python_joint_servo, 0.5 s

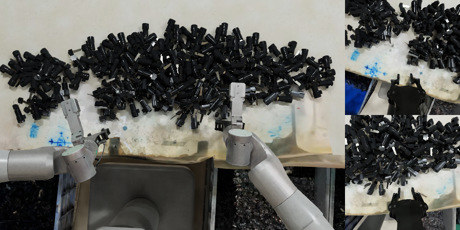R joints 37 71 -55 -116 126 40 -61, 385 -314 56, 33 -2 -94, -5 -100 0, 40. L joints -79 39 102 -122 -147 -23 79, 337 99 55, 33 3 -94, 35 -93 9, 39. Camera 299 -151 1292, 8 1 -100, 2 -100 -1
right.servo_j([0.652, 1.234, -0.957, -2.024, 2.205, 0.700, -1.065])
right.gripper.move(0.040)
left.servo_j([-1.376, 0.676, 1.781, -2.138, -2.565, -0.395, 1.387])
left.gripper.move(0.039)

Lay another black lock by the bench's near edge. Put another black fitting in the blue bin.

right.servo_j([0.663, 1.214, -0.956, -2.012, 2.209, 0.707, -1.076])
left.servo_j([-1.383, 0.439, 1.748, -1.933, -2.590, -0.319, 1.390])
